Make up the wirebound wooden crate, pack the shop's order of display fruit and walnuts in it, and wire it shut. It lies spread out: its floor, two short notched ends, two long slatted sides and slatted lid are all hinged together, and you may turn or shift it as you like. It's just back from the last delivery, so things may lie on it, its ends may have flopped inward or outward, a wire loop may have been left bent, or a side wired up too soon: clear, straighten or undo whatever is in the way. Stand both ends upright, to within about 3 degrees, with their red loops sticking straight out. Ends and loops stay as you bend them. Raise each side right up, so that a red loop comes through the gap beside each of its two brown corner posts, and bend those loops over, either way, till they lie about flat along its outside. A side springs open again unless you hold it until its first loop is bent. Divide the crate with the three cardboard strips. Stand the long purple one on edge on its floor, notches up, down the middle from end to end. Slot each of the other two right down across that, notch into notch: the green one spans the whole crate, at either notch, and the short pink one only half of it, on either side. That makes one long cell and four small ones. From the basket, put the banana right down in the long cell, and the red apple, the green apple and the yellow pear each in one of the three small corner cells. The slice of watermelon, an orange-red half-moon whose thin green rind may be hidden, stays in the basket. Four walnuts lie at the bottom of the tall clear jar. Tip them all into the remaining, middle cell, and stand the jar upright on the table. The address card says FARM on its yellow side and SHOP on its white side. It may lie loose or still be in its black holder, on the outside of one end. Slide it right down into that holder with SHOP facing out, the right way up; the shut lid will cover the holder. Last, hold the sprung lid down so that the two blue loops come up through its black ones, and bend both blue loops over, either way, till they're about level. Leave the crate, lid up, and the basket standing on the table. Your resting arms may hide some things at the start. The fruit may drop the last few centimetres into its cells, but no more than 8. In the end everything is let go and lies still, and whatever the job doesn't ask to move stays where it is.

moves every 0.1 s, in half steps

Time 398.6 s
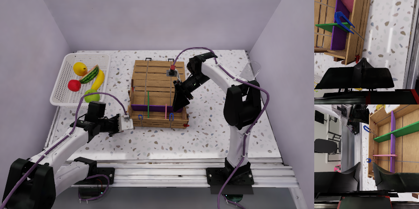C560 R520676345420545460501567574041 L467701333572564527514525404000

L493484467484496493500
L501488476486500493500
L504484483489502493500
L507484486492502491500
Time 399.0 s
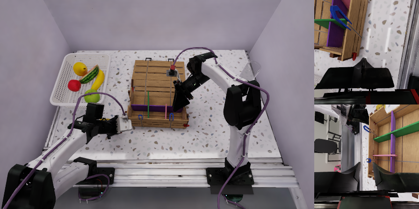C560 R520676345420545460501567574041 L466702330571566525515521403000

L508484491494502492500
L508482494495502491500
L509480495495502491500
L510480494495502491500
L510480494495502491500
L509480495497502490500
